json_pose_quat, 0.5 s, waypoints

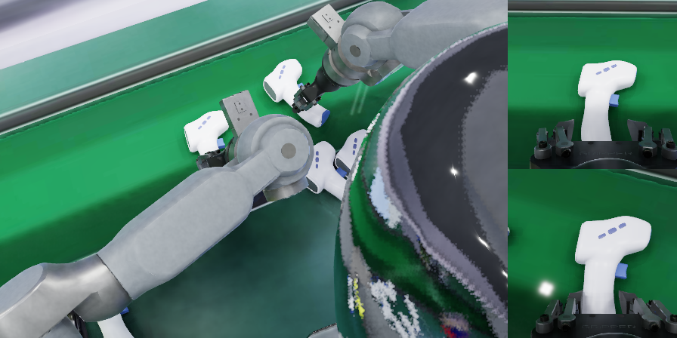R 643 -219 11, 38 16 -91, 40 -92 0, 41. L 556 -31 52, 60 8 -80, 14 -99 0, 63. Camera -45 121 971, 51 -18 -84, -33 -94 0
{"right": {"position": [0.643, -0.219, 0.011], "rotation": [0.043, -0.957, -0.200, -0.206], "gripper": 0.041}, "left": {"position": [0.556, -0.031, 0.052], "rotation": [0.021, -0.946, -0.066, -0.317], "gripper": 0.063}}

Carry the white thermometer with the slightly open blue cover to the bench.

{"right": {"position": [0.641, -0.219, 0.006], "rotation": [0.044, -0.958, -0.199, -0.204], "gripper": 0.062}, "left": {"position": [0.580, -0.026, 0.003], "rotation": [0.022, -0.945, -0.062, -0.320], "gripper": 0.059}}
